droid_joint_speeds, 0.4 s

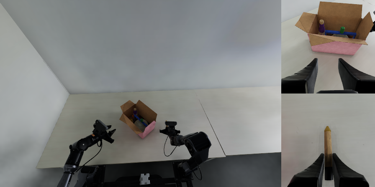R joints 22 98 -16 27 -33 -6, 305 -258 42, 70 -3 -72, -6 -100 -2, 13. L joints -6 46 -35 -41 44 55, 224 180 254, 60 -51 -61, -65 -76 0, 36. Camera -76 10 987, 64 -4 -77, -4 -100 2

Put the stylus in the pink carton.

[0.02, -0.31, -0.32, -0.06, 0.10, 0.05, 0.92, 0.00, 0.00, 0.00, 0.00, 0.00, 0.00, 0.64]
